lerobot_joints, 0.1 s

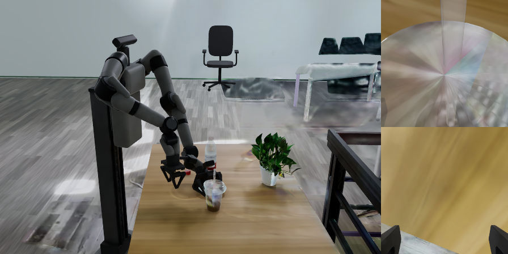R joints -59 63 -77 -99 37 54 -30, 368 -322 165, 0 -1 -100, 76 -65 0, 65. L joints -31 -27 -92 -10 63 -21 2, 512 -202 85, 65 -62 -44, -69 -72 -1, 89. Camera 898 -1602 922, -31 89 -34, 94 33 0
{"right_j1.pos": -59.1, "right_j2.pos": 63.0, "right_j3.pos": -76.9, "right_j4.pos": -99.0, "right_j5.pos": 36.6, "right_j6.pos": 53.8, "right_j7.pos": -29.6, "right_grip.pos": 73, "left_j1.pos": -31.3, "left_j2.pos": -26.9, "left_j3.pos": -92.2, "left_j4.pos": -10.3, "left_j5.pos": 63.5, "left_j6.pos": -21.1, "left_j7.pos": 1.8, "left_grip.pos": 99}

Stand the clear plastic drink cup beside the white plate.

{"right_j1.pos": -59.1, "right_j2.pos": 63.0, "right_j3.pos": -76.9, "right_j4.pos": -99.0, "right_j5.pos": 36.6, "right_j6.pos": 53.8, "right_j7.pos": -29.6, "right_grip.pos": 74, "left_j1.pos": -31.0, "left_j2.pos": -27.0, "left_j3.pos": -92.0, "left_j4.pos": -9.9, "left_j5.pos": 63.2, "left_j6.pos": -21.2, "left_j7.pos": 1.5, "left_grip.pos": 100}
